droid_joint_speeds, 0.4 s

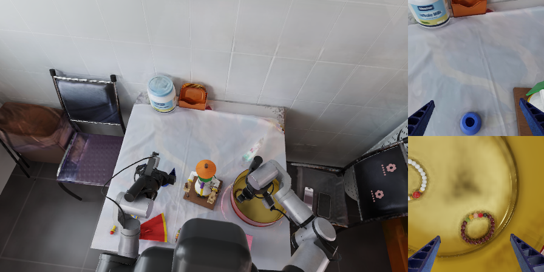R joints -53 -46 43 -88 -63 90 89, 399 -198 81, -5 0 -100, -70 71 3, 86. L joints -9 8 6 -138 14 84 93, 442 205 222, 81 -15 -57, -18 -98 0, 103. Camera 28 0 1264, 49 3 -87, 11 -99 2

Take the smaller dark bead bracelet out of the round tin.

[-0.13, -0.01, 0.16, 0.09, -0.12, -0.13, -0.66, 0.16, 0.00, 0.00, 0.00, 0.00, 0.00, 0.00, 0.00, 0.00]
